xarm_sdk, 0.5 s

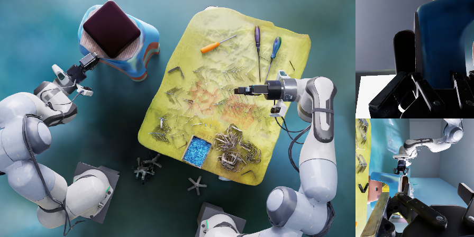R 581 -124 276, -34 94 0, 0 0 100, 88. L 566 445 115, 88 -48 -1, 1 3 -100, 46. Camera 410 51 1592, 0 0 -100, 33 -94 0
right.set_servo_cartesian([581.0, -124.1, 275.9, 89.9, 0.2, -160.1])
right.set_gripper_position(850)
left.set_servo_cartesian([565.7, 444.9, 114.7, -90.5, 1.7, -118.4])
left.set_gripper_position(449)

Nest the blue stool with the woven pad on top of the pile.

right.set_servo_cartesian([580.8, -124.1, 275.8, 89.9, 0.2, -160.1])
right.set_gripper_position(847)
left.set_servo_cartesian([581.8, 455.8, 109.8, -90.0, 0.2, -118.4])
left.set_gripper_position(60)
